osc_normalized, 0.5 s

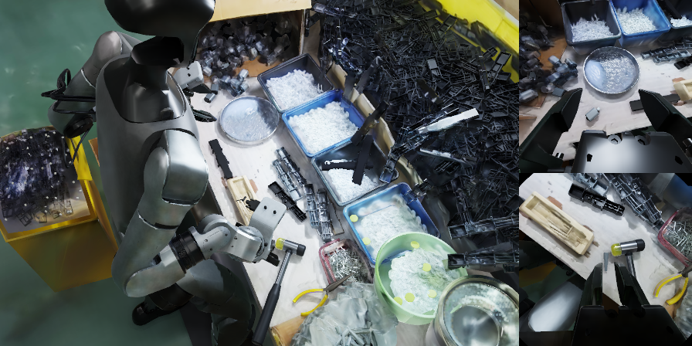R 133 -156 56, 41 30 -86, 57 -82 -1, 16. L 156 217 78, 78 -20 -59, -24 -97 1, 82. Camera -65 -563 995, 23 51 -83, 91 -41 0

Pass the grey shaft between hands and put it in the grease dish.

[-0.005, 0.018, -0.050, -0.005, 0.018, 0.009, 0.64, 0.000, 0.000, 0.000, 0.000, 0.000, 0.000, -1.00]
